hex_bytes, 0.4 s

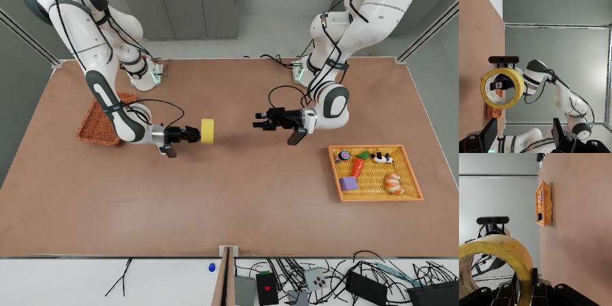R -118 739 344, 99 10 1, -10 99 0, 18. L 95 624 355, -100 -3 -4, 3 -100 0, 70. Camera 938, -1 94 33, 100 1 0

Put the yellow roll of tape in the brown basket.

7239152B94B3805805FFD7FB7FD7B88077F77FF000
